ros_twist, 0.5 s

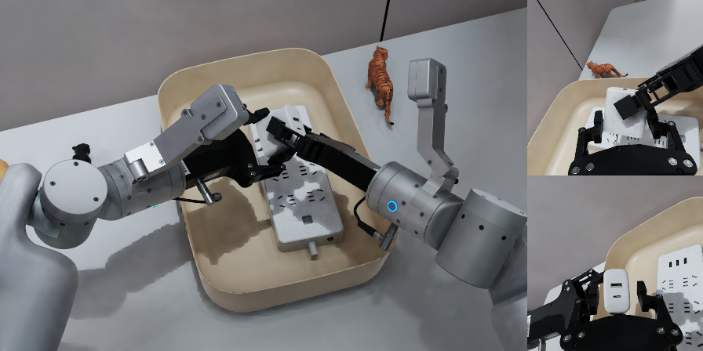R 578 -110 151, 87 43 -24, 15 -70 -70, 46. L 586 -81 144, 30 -90 -30, -94 -23 -23, 51. Camera 118 78 808, 52 -17 -83, -31 -95 0

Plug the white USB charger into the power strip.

right_twist: {linear: {x: 0.000, y: 0.000, z: 0.000}, angular: {x: 0.00, y: 0.00, z: 0.00}}
right_gripper: {position: 0.045}
left_twist: {linear: {x: 0.000, y: 0.000, z: 0.000}, angular: {x: 0.00, y: 0.00, z: 0.00}}
left_gripper: {position: 0.011}
